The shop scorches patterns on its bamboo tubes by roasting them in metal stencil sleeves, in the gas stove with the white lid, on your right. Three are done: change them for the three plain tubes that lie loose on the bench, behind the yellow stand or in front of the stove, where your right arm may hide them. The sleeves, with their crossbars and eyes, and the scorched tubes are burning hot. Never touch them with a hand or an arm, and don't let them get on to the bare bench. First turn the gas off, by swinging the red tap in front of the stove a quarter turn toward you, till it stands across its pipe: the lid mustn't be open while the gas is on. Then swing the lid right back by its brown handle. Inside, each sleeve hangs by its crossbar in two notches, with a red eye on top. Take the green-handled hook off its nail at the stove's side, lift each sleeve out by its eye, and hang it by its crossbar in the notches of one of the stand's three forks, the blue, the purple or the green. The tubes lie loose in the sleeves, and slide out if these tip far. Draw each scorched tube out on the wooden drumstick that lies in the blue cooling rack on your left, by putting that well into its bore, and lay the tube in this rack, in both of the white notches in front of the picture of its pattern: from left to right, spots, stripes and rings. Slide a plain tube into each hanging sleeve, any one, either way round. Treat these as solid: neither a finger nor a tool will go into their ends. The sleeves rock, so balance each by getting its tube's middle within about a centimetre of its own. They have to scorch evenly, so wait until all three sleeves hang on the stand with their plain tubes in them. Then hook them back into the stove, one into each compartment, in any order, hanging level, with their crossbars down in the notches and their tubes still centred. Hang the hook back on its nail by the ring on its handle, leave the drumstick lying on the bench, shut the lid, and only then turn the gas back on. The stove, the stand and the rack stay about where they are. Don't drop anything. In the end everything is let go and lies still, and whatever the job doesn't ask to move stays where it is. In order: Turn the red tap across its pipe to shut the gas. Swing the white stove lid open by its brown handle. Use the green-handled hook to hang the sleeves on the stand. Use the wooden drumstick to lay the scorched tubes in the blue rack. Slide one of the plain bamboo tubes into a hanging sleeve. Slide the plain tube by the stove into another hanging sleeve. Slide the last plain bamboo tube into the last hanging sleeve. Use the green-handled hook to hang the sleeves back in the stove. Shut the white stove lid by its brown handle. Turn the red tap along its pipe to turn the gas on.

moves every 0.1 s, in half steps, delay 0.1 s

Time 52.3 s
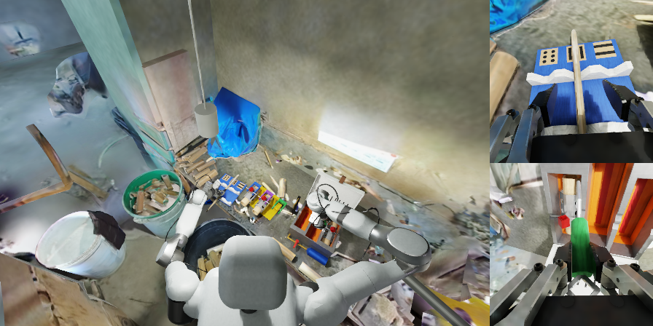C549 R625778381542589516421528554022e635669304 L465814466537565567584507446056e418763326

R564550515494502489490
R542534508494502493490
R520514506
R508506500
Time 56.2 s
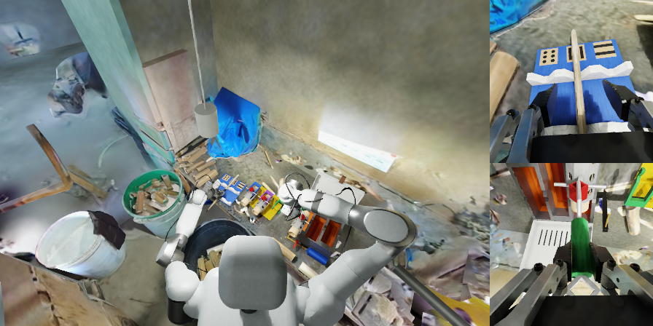C549 R579745389543582537423513562022e604638312 L465814466537565567584507446056e418763326

R360498504510500510490
R366506505508500511490e417486546
R373518506508502511490e416494548
R400544510507502507490
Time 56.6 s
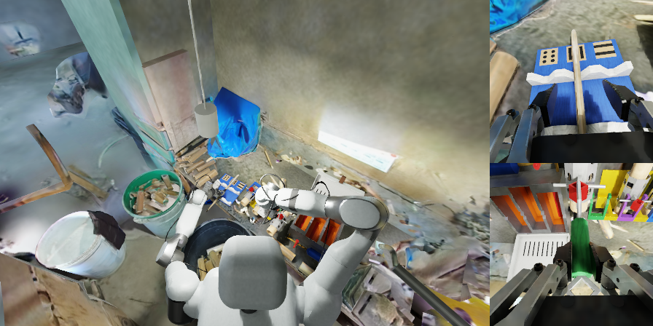C549 R552747389538583541424503565022e589636323 L465814466537565567584507446056e418763326

R420570510503500505490
R453588508
R472590512
R501570524
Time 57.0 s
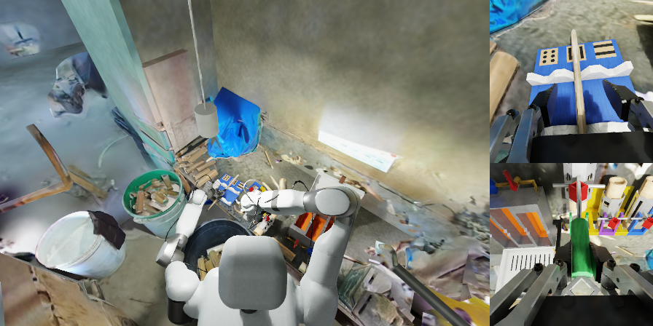C549 R540764392536583543424500564022e580642334 L465814466537565567584507446056e418763326

R521548534e517544533
R536520546e535534519
R540510547
R530500539
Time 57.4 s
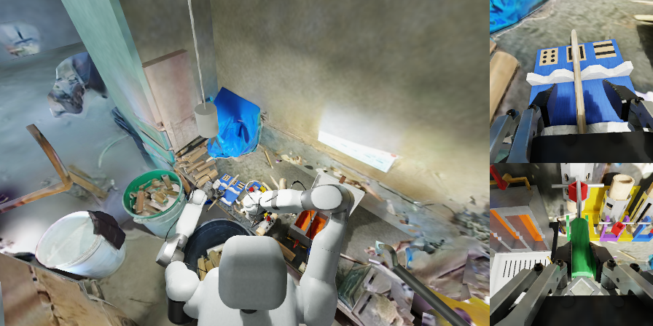C549 R546770400536583542423501564022e581649340 L465814466537565567584507446056e418763326

R522498528
R509498513
R505498505e513508502
R501498504e511506502
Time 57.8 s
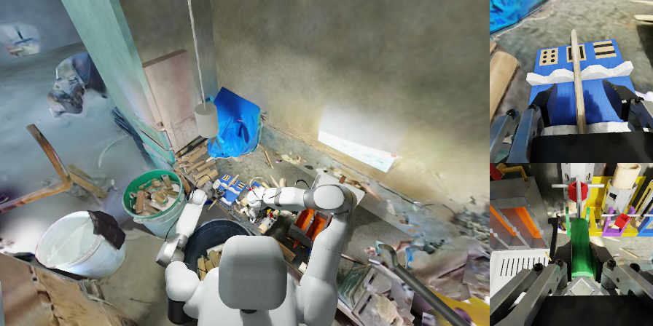C549 R549770403536583542424501564022e583650340 L465814466537565567584507446056e418763326

hold
R498496502
R498496502
R498496502
R498496502
R498496502
R498496502
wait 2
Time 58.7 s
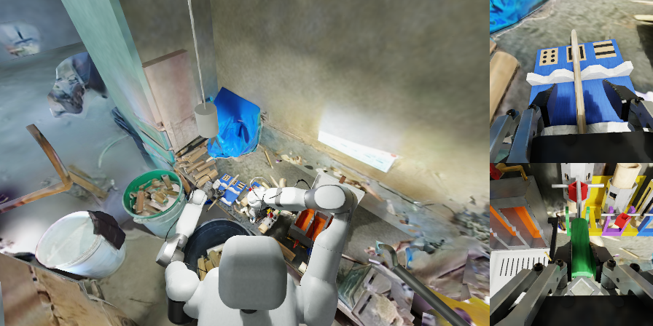C549 R549770403536583542424500565022e584651340 L465814466537565567584507446056e418763326

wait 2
R510500510
R519500523
R537500541
R545502552
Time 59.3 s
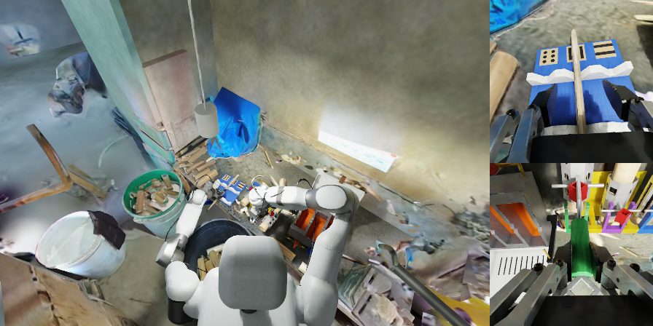C549 R552770408536583542423500564022e586652340 L465814466537565567584507446056e418763326

R550502553e533524503
R547504552e532526506
R529512533
R519516521
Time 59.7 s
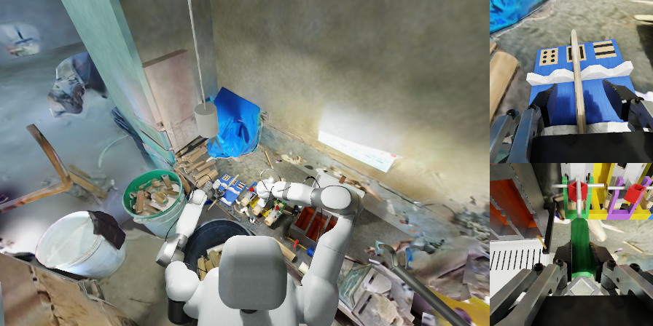C549 R560770417536583542424500565022e591655341 L465814466537565567584507446056e418763326

R507524507
R504528501
R504524499498500502490
R505518503495500505490
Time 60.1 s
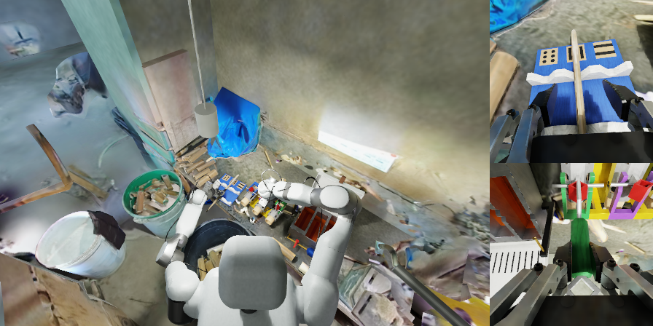C549 R561774419535583542424499565022e592658342 L465814466537565567584507446056e418763326

R509516504487500509490
R507514507482500514490
R510512510484500513490e531528502
R508510511486502513490e527528503
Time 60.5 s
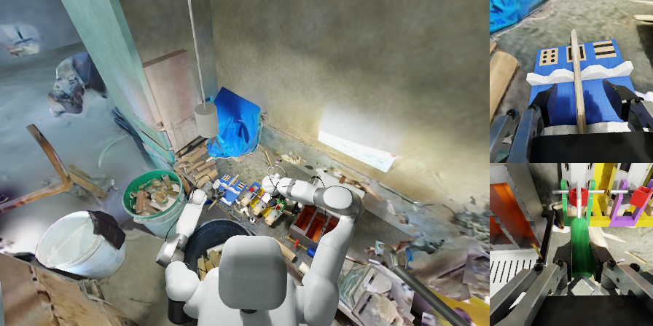C549 R563776420528590534423500564022e595661342 L465814466537565567584507446056e418763326

R497512496489502508490
R492506491495500505490
R478508474
R474508464
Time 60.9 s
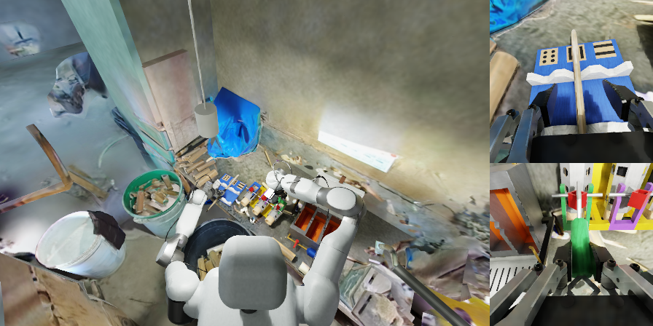C549 R562777419524592529424499565022e598663342 L465814466537565567584507446056e418763326

R473506467
R478504474
R489504484
R494504491
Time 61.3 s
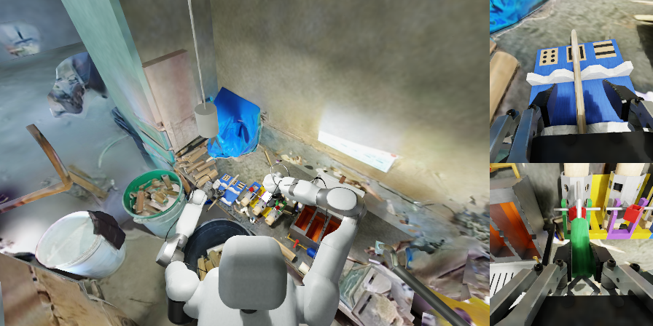C549 R558777414524593529424499565022e598662341 L465814466537565567584507446056e418763326

R497504495
R497504495
R499502496
hold
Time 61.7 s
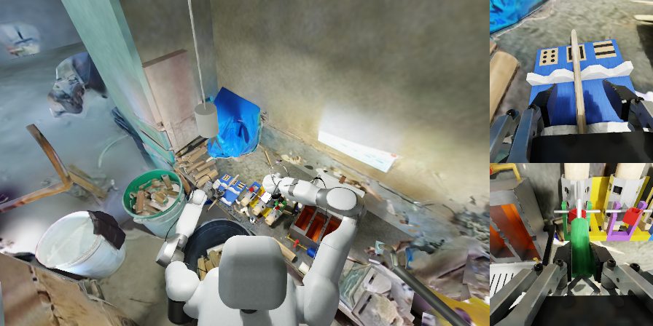C549 R557777414524593529424499565022e598662341 L465814466537565567584507446056e419763326

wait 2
R510492488 L504518509500502500492
R519482476 L508536519500502500492
R539468461502500498490 L515558525500500498484
R553462452503498495490 L519568531500500498488
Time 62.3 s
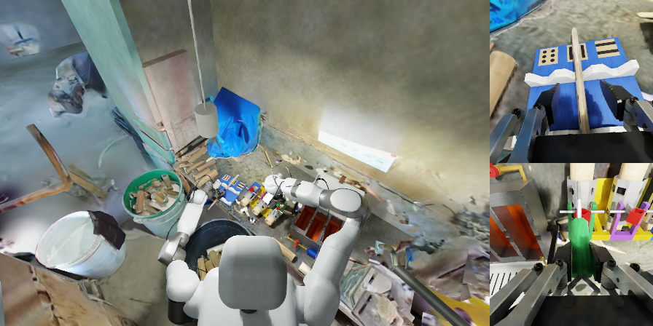C549 R561774409524592529424499565022e602659337 L467820470538563567583508445046e422762330

R575480468514492487490 L513566526496500501488
R591500487525486481490 L510552520496500501493
R576540491517488484490e542518477 L508536517498500500493
R556564495510492490490e529534502 L507530513
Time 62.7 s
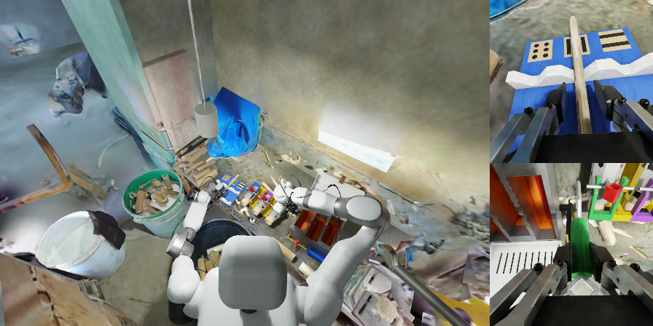C549 R577772408531584544419499558022e610658330 L469830475538564566583507445033e430761336

R533590503 L504516507500500500468
R520602508 L502506502500500500469
R518596519 L502502500500500500482
R523584524 L502502500500500500487
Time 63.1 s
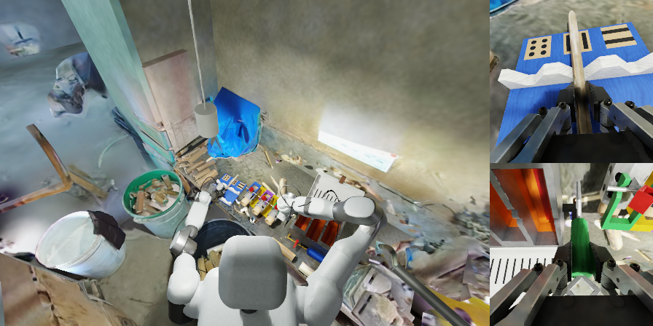C549 R582790410531583546418499557022e611666334 L469832476538564566583507445015e432760338

R526556529 L502502500500500500487
R529536531 L502502500500500500486
R525520532e506526507
R524516528e507522505
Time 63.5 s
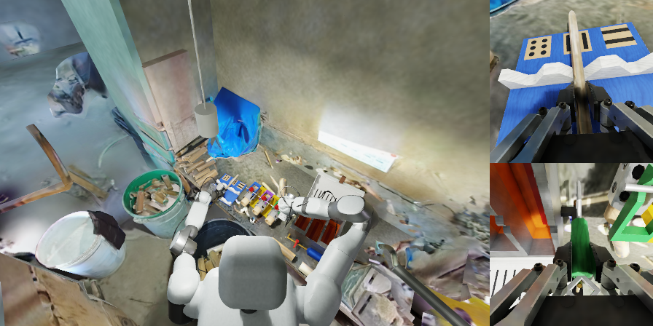C549 R586798416532583546418500557022e610672338 L469832476538564567583507445015e432760338

R520510527
R520506529
R514510518
R506516507
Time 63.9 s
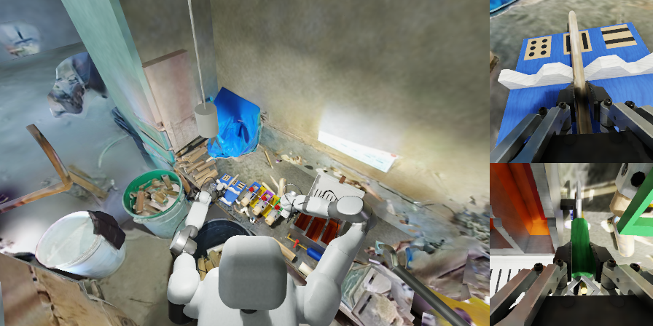C549 R590800421532583546418500557022e611675339 L470832476538564567583507445015e432760338

R502514502
R502506502 Le492494502
Le492494502
L496502499
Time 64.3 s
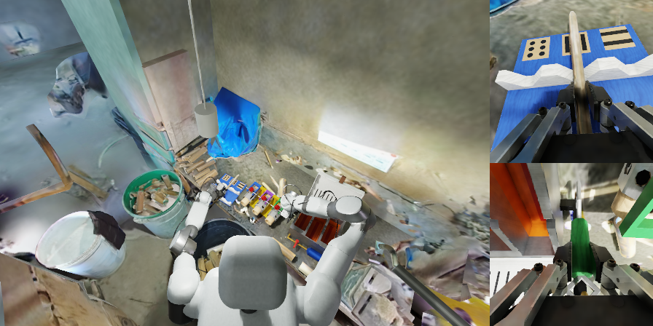C549 R590802421532583546418500557022e611676340 L471832476539564567583507445015e432759338

L494502499
L494502499
L494502499
L494502499
L494502499
L496502499
L496502499
L496502499
L496502499
R500500500500500500529 L493480495
R500500500500500500529 L492460491
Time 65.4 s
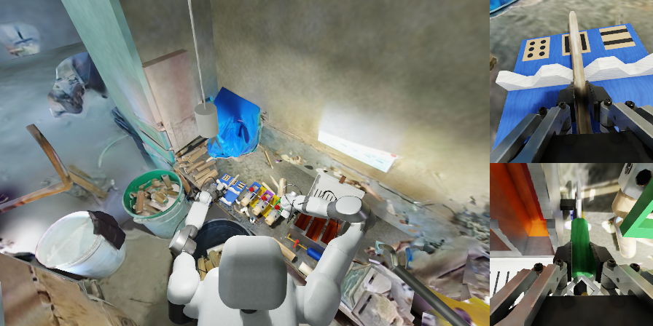C549 R590802421532583546418500557025e611676340 L469832475538565566583507445015e429759336

R500500500500500500524 L493434475
R500500500500500500507 L496414460504504497490
R491486486500500500507 L486436423503506495490
R480470473500500500506 L481460396503508495490
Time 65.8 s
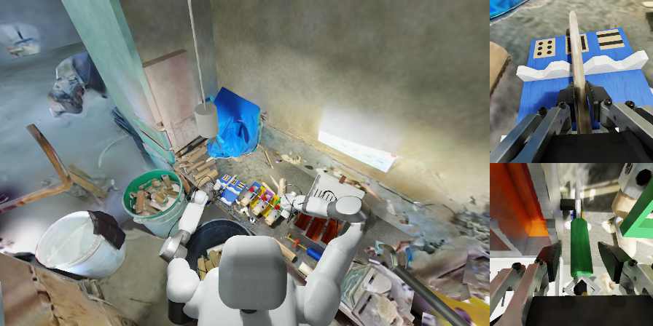C549 R590801420532583546418500557051e611675339 L464820466539565565583506445015e417762326

R466452456500500500515 L475484377499508496490
R456440446500500502512 L475482377499510496490
R460450455498498502511 L474480375501510496490
R474466471500498502506 L472484375501508496490
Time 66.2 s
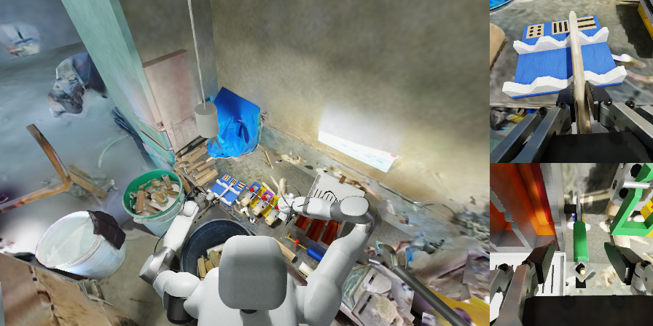C549 R583791411532583545418500558067e612669336 L456819440543566562580503440015e401762304

R487484486 L478486374499508496490
R493494493 L484486373499508496490e430450398
R498496498 L517486374502508498490e444450405
L546490376500506500490
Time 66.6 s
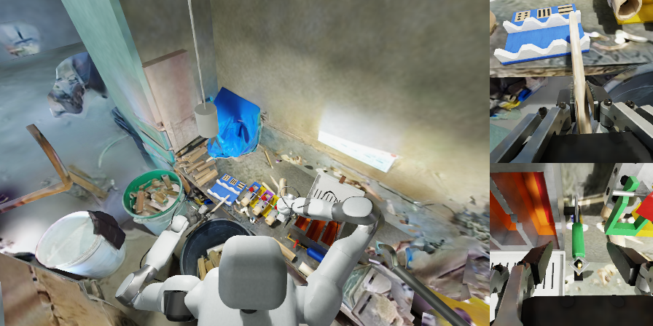C549 R582789409532583546418500557070e612667334 L451819414546566559578501437015e389757285

L581488400501506496490
L589488425
L572488453
L553488471e497498496
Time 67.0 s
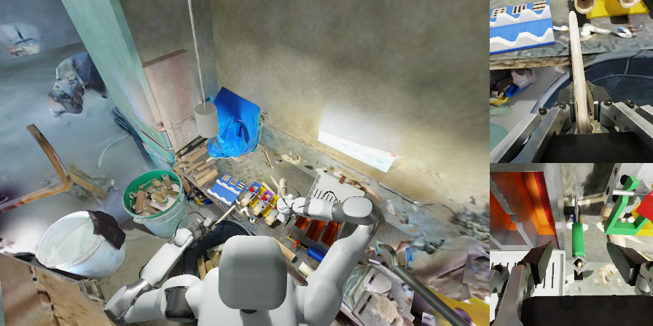C549 R582789409532583546418499557070e612667334 L466818397548566558577500436015e386754274

L527490490e495492505
L514490499
L507488505
L505490505
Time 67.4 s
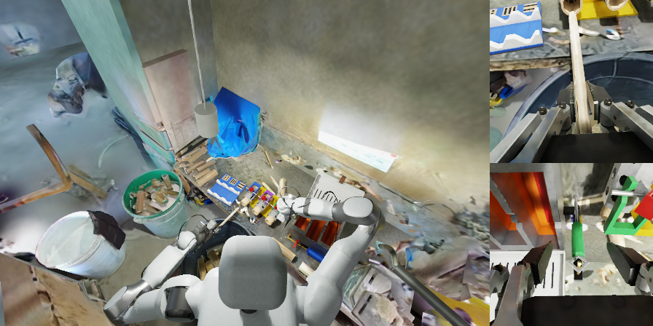C549 R582789409532583546418499557070e612667334 L468818396549565558576500435015e385753274

L507490505
L507490505
L505490505
L505490505
L505490505
L505490505
L505490505
L505492503
L505494503
L502496502
hold
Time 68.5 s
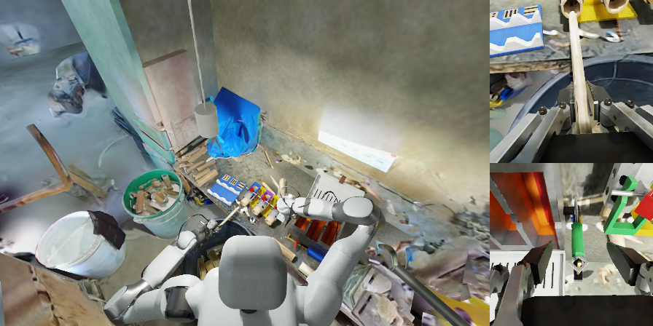C549 R582789409532583546418499557070e612667334 L469817396549565558576500435015e386755275

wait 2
L515502515
L526508529
L543510550
L554510566502500498490
L567502578e545538581
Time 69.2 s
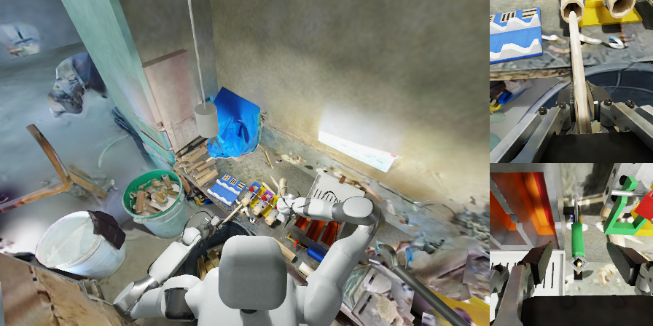C549 R582789409532583546418499557070e612667334 L477819406549564559576500435015e392761283

L568502580e545528591
L568498584
L568500582
L555498568
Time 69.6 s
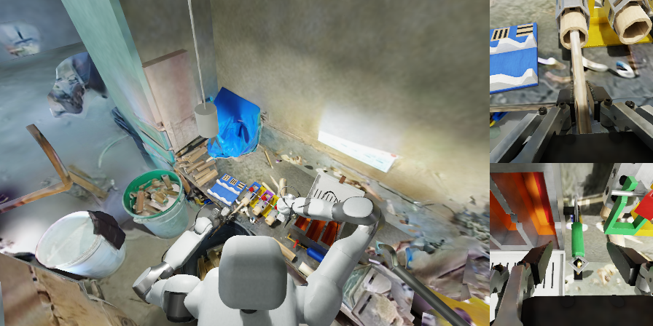C549 R582789409532583546418499557070e612667334 L491819422550564559576500435015e402767299

L544498556e532498565
L523490532e507486544
L509480513
L498488502
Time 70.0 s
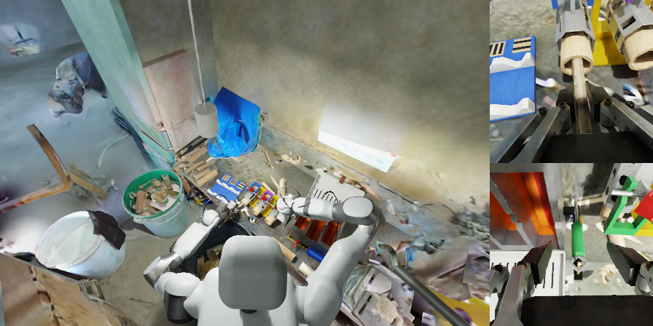C549 R582789409532583546418499557070e612667334 L497817429550564559576500436015e407767308

L500492502
hold
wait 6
L490502490
L481504479
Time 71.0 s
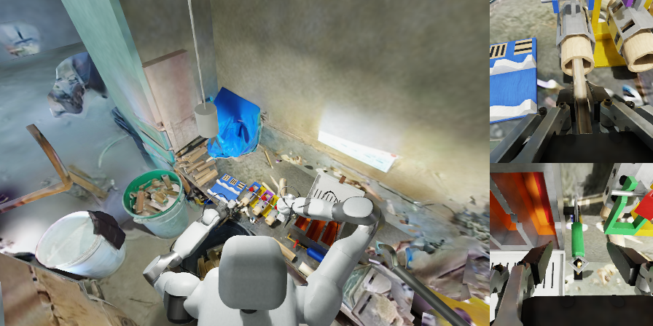C549 R582789409532583546418499557070e612667334 L496815428550564559576500435015e405766307

L462506455
L450502437e435464450
L440502429e425450444
L442504424
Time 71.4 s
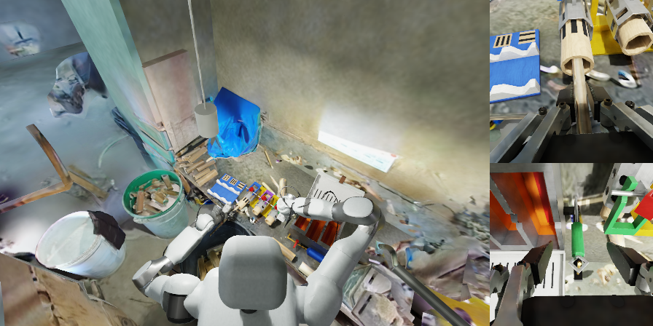C549 R582789409532583546418499557070e612667334 L486816418550563559577500436015e395760298

L445504423
L444502426
L447502431
L452504436e454436456
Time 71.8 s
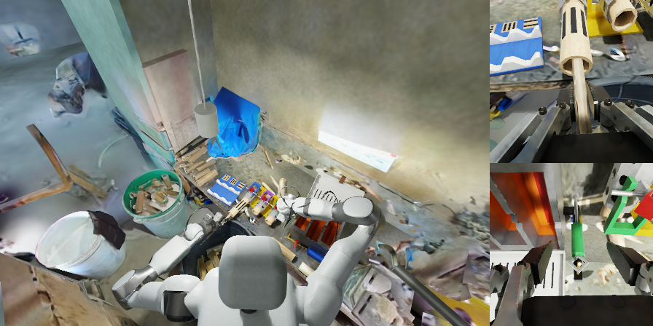C549 R582789409532583546418499557070e612667334 L474816404550563559576500435015e384750287

L466504456e466450474
L479506470
L494504483
L497502495
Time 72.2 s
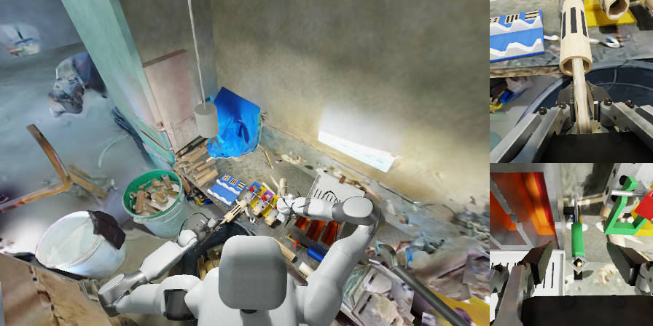C549 R582789409532583546418499557070e612667334 L470816397550564559576500435015e379743282

hold
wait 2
L484498511
L468496521
L432490559504498499490
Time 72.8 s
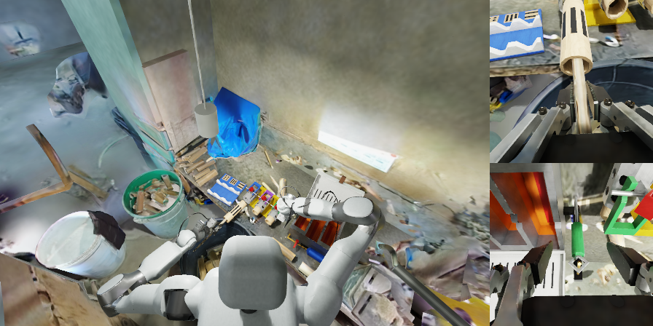C549 R582789409532583546418499557070e612667334 L467816399550564558576500435015e379742283

L409486586505496497490
L406488619504488499490
L425490634502484502490
L456490636500486500490
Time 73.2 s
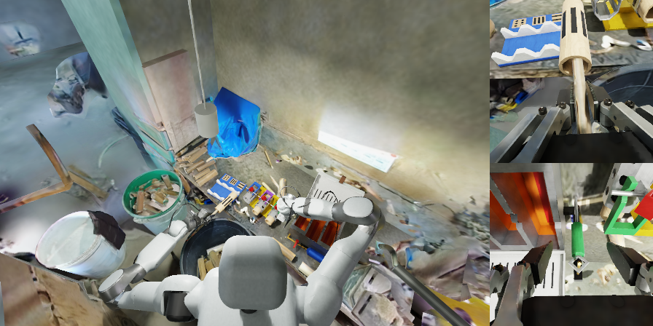C549 R582789409532583546418499557070e612667334 L452813419548562563579500439015e381744290

L467494629498486500490
L484518601498488500490
L496544572498492502490
L505564536
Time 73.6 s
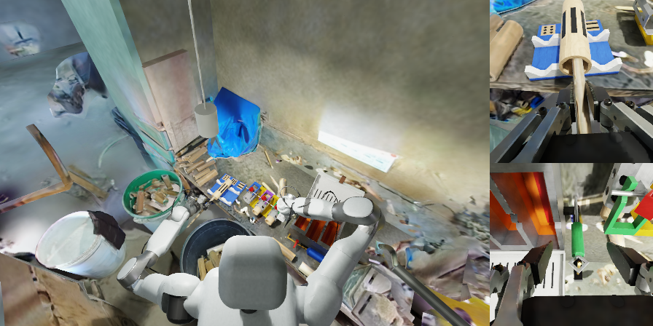C549 R582789409532583546418499557070e612667334 L447816440542563565584501446015e389752303

L508562517
L503550504
L502538500
L500522500
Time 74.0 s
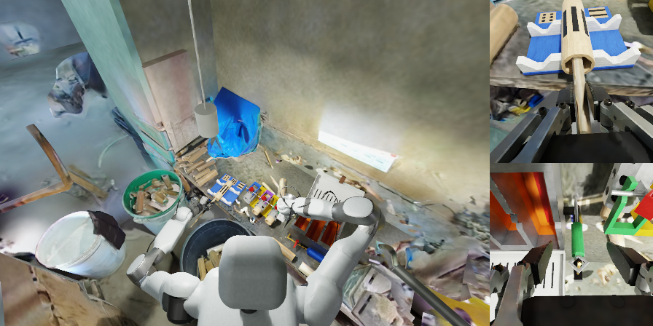C549 R582789409532583546418499557070e612667334 L448825443542563566584501446015e394756307

L502514498
L504506497
L504504497
L504504499
L504504499
L504504497
L504504497
L504504497
L504504497
L504504497
L504504497
L504504499
L504502499
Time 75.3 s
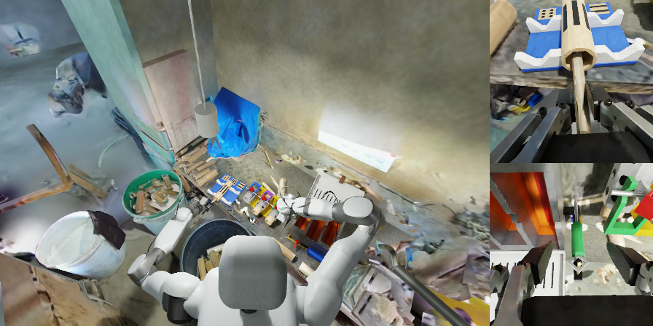C549 R582789409532583546418499557070e612667334 L448827442542563565584500446015e395756307

hold
hold
hold
L485500479
L471500459
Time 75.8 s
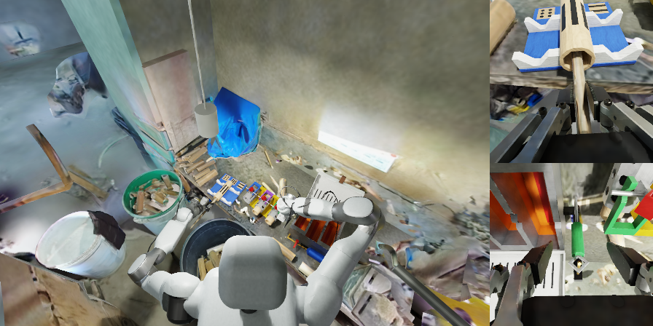C549 R582789409532583546418499557070e612667334 L449827441542563565584500446015e393755304

L447502429
L438500409
L432502398
L436502399
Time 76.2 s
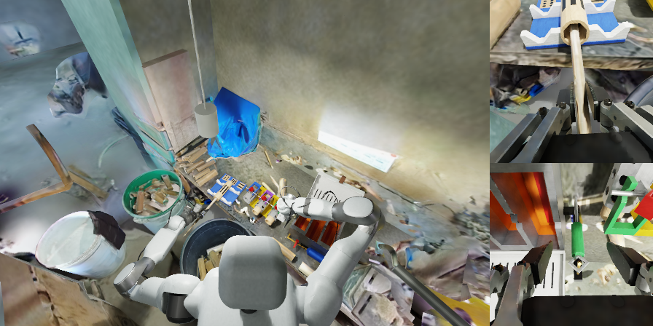C549 R582789409532583546418499557070e612667334 L437827424542563565584500446015e384748292

L444502407
L453502412498502500490
L504490420498508500490
L548480425498514502490e481458465
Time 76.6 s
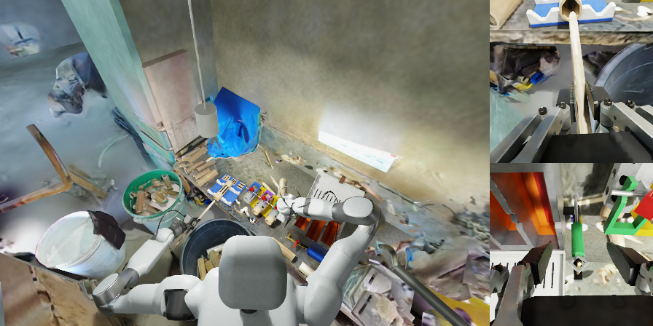C549 R582789409532583546418499557070e612667334 L429827407543564564583500445015e376737281

L595468423500516498490e486466472
L608466419500516498490
L628472429497512495490
L637480443494508493490
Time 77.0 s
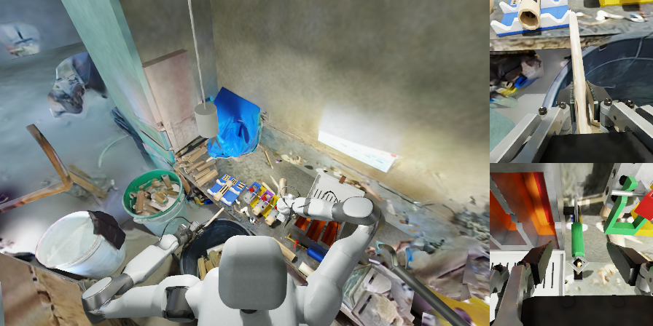C549 R582789409532583546418499557070e612667334 L449821392549564559578499437015e374733276

L646484454492504489490
L647484460494502489490
L636484464496502491490
L625488462496502493490e542576495
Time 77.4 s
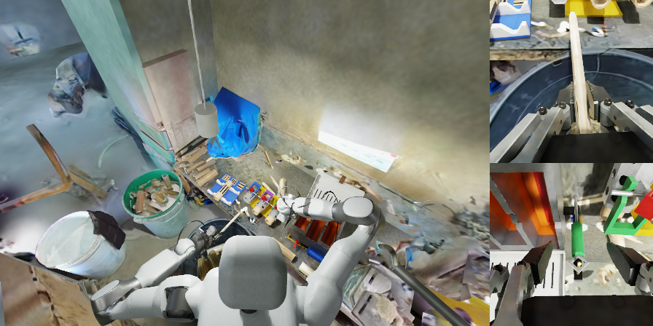C549 R582789409532583546418499557070e612667334 L477819383554564555576491436015e379742276

L587490474e534556495
L557492480
L521498494
L510498498
